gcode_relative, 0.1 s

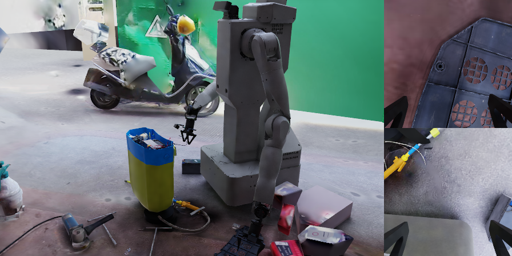R 290 -202 321, 26 18 -95, 2 -98 -19, 89. L 246 599 40, 43 22 -88, 75 -62 21, 88. Camera 942 1776 1176, -31 -89 -34, -94 33 0

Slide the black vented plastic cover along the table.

T2 G91 G1 X0.9 Y-0.5 Z-1.0 A-0.5 B0.2 C-2.0 S89.2
